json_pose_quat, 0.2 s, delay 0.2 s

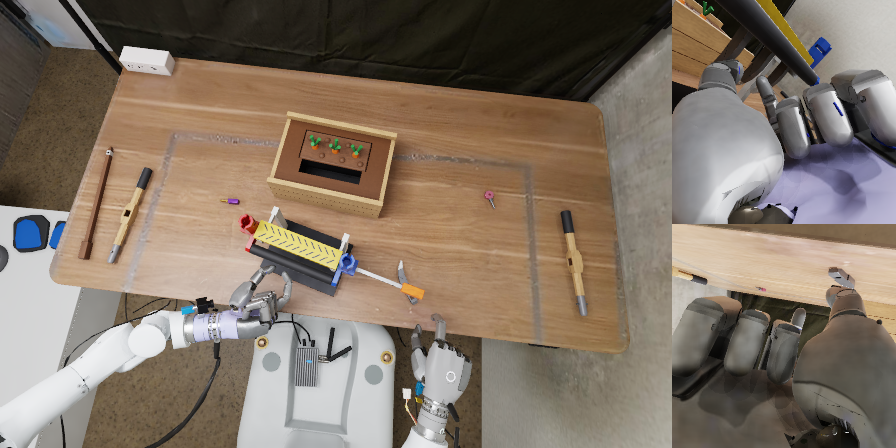R 345 -255 53, 67 1 -74, -57 64 -51, 30, tips -64 -140 231, -60 -179 231, -30 -142 132, -10 -145 128, 10 -152 121. L 429 88 123, 90 -36 26, -38 -92 4, 19, tips -53 158 213, -52 186 215, -24 158 120, -4 160 116, 15 166 107. Camera 337 -46 882, 26 2 -96, 8 -100 0
{"right": {"position": [0.345, -0.255, 0.053], "rotation": [0.328, -0.399, 0.843, -0.150], "gripper": 0.030, "thumb": [-0.064, -0.140, 0.231], "index": [-0.060, -0.179, 0.231], "middle": [-0.030, -0.142, 0.132], "ring": [-0.010, -0.145, 0.128], "little": [0.010, -0.152, 0.121]}, "left": {"position": [0.429, 0.088, 0.123], "rotation": [0.165, 0.600, -0.104, 0.776], "gripper": 0.019, "thumb": [-0.053, 0.158, 0.213], "index": [-0.052, 0.186, 0.215], "middle": [-0.024, 0.158, 0.120], "ring": [-0.004, 0.160, 0.116], "little": [0.015, 0.166, 0.107]}}

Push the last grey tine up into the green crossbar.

{"right": {"position": [0.385, -0.243, 0.045], "rotation": [0.251, -0.256, 0.932, 0.054], "gripper": 0.033, "thumb": [-0.064, -0.140, 0.230], "index": [-0.059, -0.179, 0.231], "ring": [-0.009, -0.145, 0.128]}, "left": {"gripper": 0.021, "thumb": [-0.053, 0.159, 0.213], "index": [-0.052, 0.185, 0.215]}}
